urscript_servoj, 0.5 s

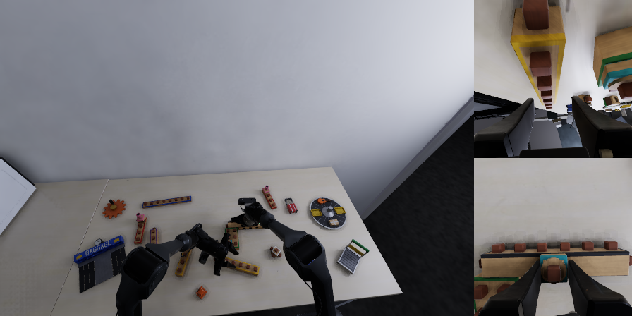R joints 31 123 -87 -7 46 34, 407 -82 49, 24 4 -97, 3 -100 -3, 31. L joints -31 114 -56 -68 47 -52, 237 -10 57, -16 -68 -72, 97 -26 3, 47. Camera -40 7 971, 69 -4 -72, -3 -100 2
servoj([0.5415, 2.1541, -1.5100, -0.1278, 0.8010, 0.6016]) # right
rq_move(177) # right
servoj([-0.5365, 1.9868, -0.9777, -1.1943, 0.8164, -0.8992]) # left
rq_move(135) # left

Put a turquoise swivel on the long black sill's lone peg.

servoj([0.5414, 2.1572, -1.5078, -0.1270, 0.7977, 0.5979]) # right
rq_move(208) # right
servoj([-0.5381, 1.9944, -0.9745, -1.1927, 0.8332, -0.9031]) # left
rq_move(136) # left
